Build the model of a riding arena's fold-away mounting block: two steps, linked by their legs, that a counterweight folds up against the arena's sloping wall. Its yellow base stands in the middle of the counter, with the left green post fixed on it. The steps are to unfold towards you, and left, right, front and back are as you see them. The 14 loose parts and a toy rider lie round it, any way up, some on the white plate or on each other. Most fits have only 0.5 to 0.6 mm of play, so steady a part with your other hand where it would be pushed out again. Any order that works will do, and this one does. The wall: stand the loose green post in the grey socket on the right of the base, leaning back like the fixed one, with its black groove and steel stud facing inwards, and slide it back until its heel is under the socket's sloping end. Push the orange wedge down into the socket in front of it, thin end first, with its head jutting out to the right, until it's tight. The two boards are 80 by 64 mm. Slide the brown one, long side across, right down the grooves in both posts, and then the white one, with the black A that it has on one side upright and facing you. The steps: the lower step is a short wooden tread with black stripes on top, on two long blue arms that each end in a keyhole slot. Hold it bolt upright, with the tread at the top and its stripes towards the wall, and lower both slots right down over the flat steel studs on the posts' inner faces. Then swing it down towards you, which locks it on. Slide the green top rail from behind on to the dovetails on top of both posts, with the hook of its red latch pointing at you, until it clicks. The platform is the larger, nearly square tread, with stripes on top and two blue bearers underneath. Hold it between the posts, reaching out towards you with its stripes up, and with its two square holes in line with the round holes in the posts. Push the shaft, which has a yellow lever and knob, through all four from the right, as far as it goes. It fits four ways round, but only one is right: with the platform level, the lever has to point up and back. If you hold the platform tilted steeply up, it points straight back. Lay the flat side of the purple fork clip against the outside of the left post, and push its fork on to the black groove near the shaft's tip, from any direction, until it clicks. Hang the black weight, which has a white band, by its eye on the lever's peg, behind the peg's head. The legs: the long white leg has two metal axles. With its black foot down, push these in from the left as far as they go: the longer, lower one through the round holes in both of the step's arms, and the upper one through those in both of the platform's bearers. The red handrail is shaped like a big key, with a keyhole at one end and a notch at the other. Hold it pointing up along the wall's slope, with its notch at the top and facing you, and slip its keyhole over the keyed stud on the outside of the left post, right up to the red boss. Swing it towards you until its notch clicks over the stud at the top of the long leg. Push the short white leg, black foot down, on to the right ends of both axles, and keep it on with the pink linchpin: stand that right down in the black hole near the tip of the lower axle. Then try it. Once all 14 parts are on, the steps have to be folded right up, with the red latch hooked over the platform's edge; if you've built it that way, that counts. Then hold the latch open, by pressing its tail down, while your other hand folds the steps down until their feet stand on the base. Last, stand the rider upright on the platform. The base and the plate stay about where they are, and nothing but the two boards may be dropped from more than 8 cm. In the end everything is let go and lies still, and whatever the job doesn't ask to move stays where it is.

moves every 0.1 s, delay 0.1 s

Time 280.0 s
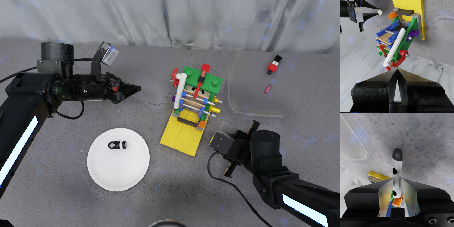C572 R541683293469571563446541426014 L486647314586547516452568555000

R493471524510524538490 L533544505492513483500
R494467521510522539490 L530533500495509487500
R494465518509520540490 L529525498497507490500
R495464514508516538490 L527513497499504494500
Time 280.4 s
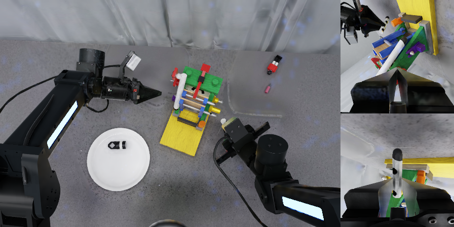C572 R539674299461550577415513449014 L497660315594533503471578555000

R496465511507513536490 L524508496499502497500
R496468507506510530490 L514505497
R496472505506507526490 L506503499
R491479507505504517490 L500503500
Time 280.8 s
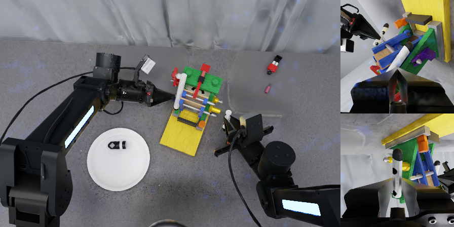C572 R538664302457530585410479462014 L504662314595531501474579555000

R487485508504502510490 L500503500
R490490506503501505490 L500503499
R497494504503502502490 L500503499
R501494503503502501490 L500503499
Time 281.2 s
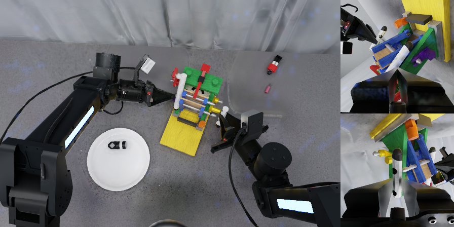C572 R535663303456528585411474462014 L504662314595531501474579555000

R500494503503501501490 L500502500
R500494502 L500502500
R500494502 L500502499
R500495502
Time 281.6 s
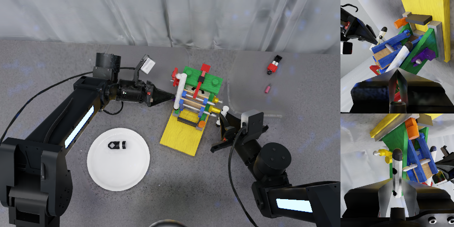C572 R535662303456526586411474462014 L504662314595531501474579555000

R500497501
hold
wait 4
L502500500
L503499499
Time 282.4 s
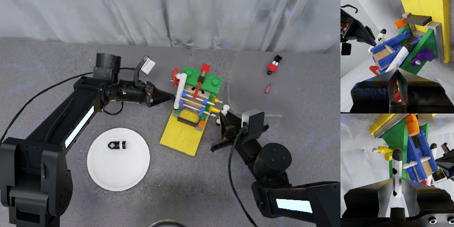C572 R535661303456525586411474462014 L504662314595531501474580554000

L504499498
L504498498500500499500
L505496499
L505495500
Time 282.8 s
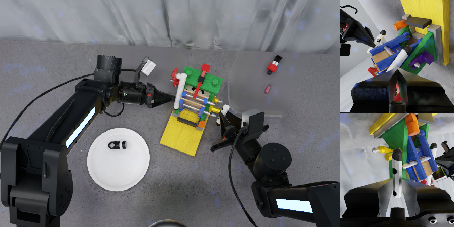C572 R535661303456525586411474462014 L504664313595531501474581553000

L504494500
L503494500
L503494499
L503494499
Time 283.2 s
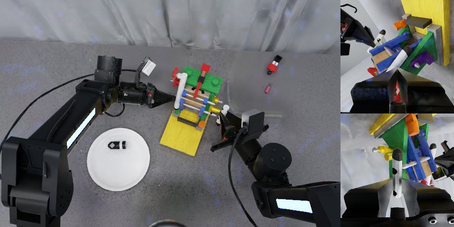C572 R535661303456525586411474462014 L504664313595530501474581553000

L503494499
L503495500
L502497499
L502498499
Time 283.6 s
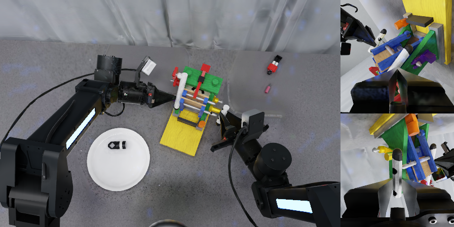C572 R534661303456525586411474462014 L504662314595531501473580554000

L502498499
L502499499
L502499499
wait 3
R499501501
R498501502
R496501502
R495501503
R494501503
R494501503
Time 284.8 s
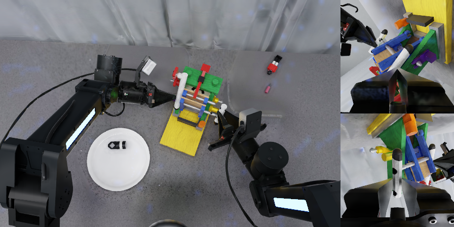C572 R533661304456524586411474462014 L504662314595531501473580554000

R493501502
R492501502
R494501501
R494501501
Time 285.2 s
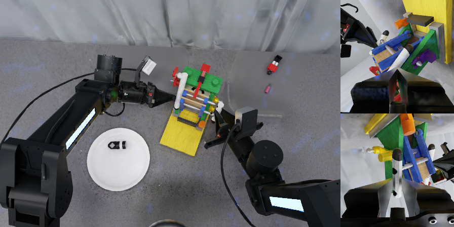C572 R531661305457525587411474463014 L504662314595531502473580554000

R493501502
R492501502
R492501502
R493501502
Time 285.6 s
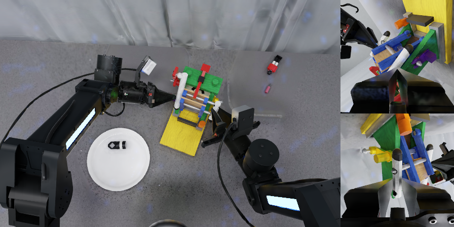C572 R529661306457525587411474463014 L504662314595531502473580554000

R492501502
R493501501
R495501500
R497501499
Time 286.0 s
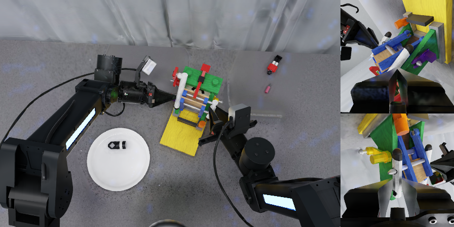C572 R527661307457525587411474464014 L504662314595531502473580554000

R497501499
R497501499
R498501499
R498501499
R498501499
R498500499
R498500499
R498500499
R498501499
R498501499
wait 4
R499500499499499500519
R499500499499500500519
R500500500500500500515
R504499502
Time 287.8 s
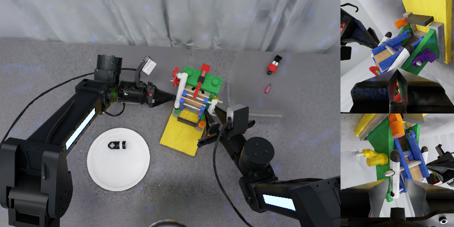C572 R526661306455526586412473462031 L504662314595531502473580554000

R503499502
R502498502
R502499502
R502499501
R502499501
R505497495
R507496491
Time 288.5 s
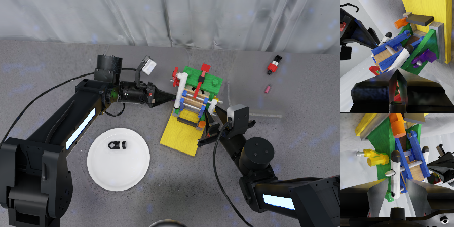C572 R526661306455525586411474462031 L505662314595531502473580554000

R508496489
R507497492
R506497493
R506497493
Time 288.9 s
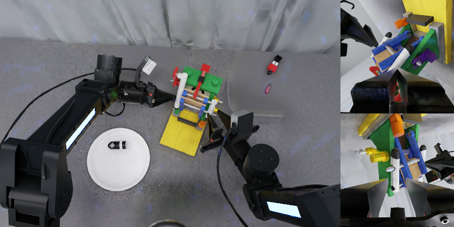C572 R528660302456525586411473462031 L505662314595531502473580554000

R506498493
R506498494
R505498494
R504499497
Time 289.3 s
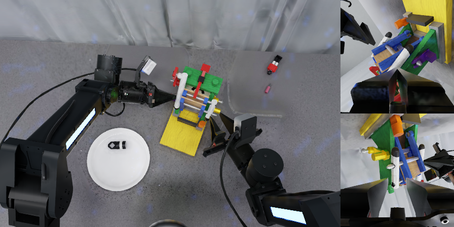C572 R530659299456525586411473462031 L505662314595531502473580554000

R503500499
R503500500
R503500500
R503501500
R503501500
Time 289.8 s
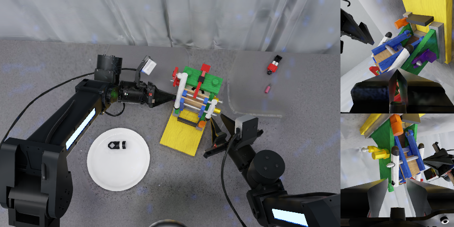C572 R530659299456525586411473462031 L505662314595531502473580554000

hold
hold
hold
hold
R498493504501495504468
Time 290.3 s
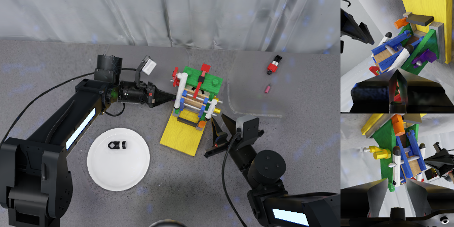C572 R530659299456525586411473462032 L505662314595531502473580554000

R497485508503490508468
R498482509503484512482
R499484508502480514500
R504494504499475516500
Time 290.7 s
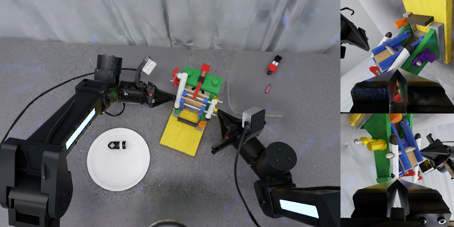C572 R531653303440515578423465447000 L505662314595531502473580554000

R507502499496472516500
R511513494493473514500
R511519490491476512500
R503518492492482509500
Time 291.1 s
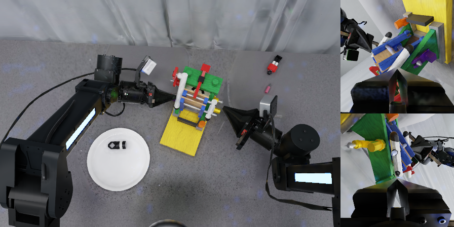C572 R536657303416507554450449430000 L505662314595531502473580554000

R496514496493488506500
R487507502496493503500
R483504506498497501500
R488502504
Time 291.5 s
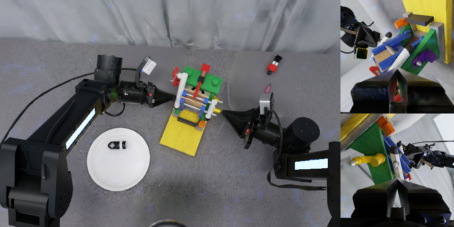C572 R532660303410505544461444427000 L505662314595531502473580554000

R496502502
R501502502
R501502502
R500502501
R500502501
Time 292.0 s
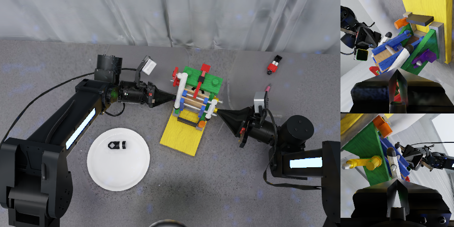C572 R531660304410505544461444427000 L505662314595531502473580554000

hold
hold
hold
hold
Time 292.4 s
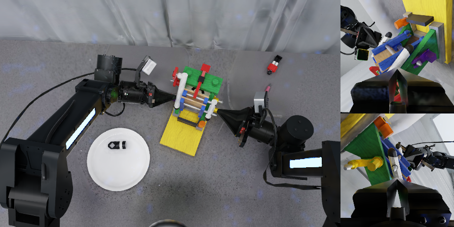C572 R531661304411506545460443428000 L505662314595531502473580554000

hold
R498500501
R496500502
R494500503
R494500503
R494500502
R494500502
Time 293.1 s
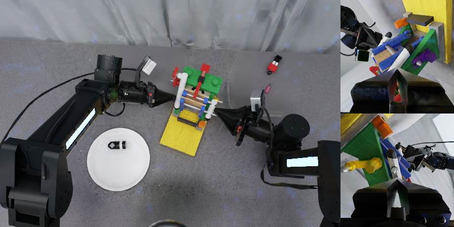C572 R529661305411506545461443428000 L505662314595531502473580554000

R494500503
R495500503
R494499502
R493499500500499501500
